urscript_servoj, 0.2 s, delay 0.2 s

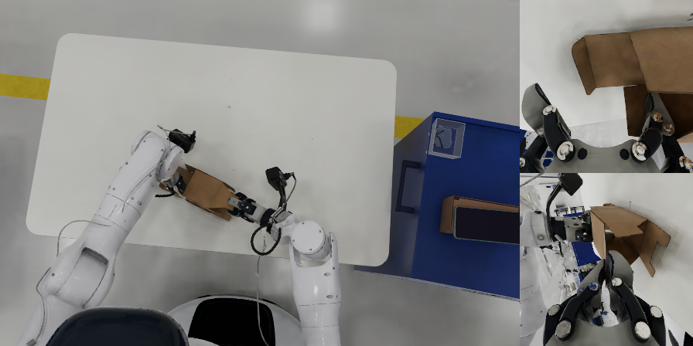R joints -79 -80 85 -90 -11 9 58, 413 -68 98, 42 81 -41, -19 -37 -91, 2. L joints 27 -93 -49 -36 62 -4 -88, 467 113 25, -13 7 -99, -48 -88 0, 116. Camera 267 -142 1330, 18 0 -98, 2 -100 0
servoj([-1.3714, -1.3978, 1.4819, -1.5700, -0.1915, 0.1584, 1.0183]) # right
rq_move(252) # right
servoj([0.4763, -1.6208, -0.8600, -0.6308, 1.0818, -0.0640, -1.5286]) # left
rq_move(0) # left

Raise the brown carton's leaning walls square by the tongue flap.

rq_move(198) # right
servoj([0.4731, -1.6101, -0.8480, -0.6382, 1.0773, -0.0622, -1.5282]) # left
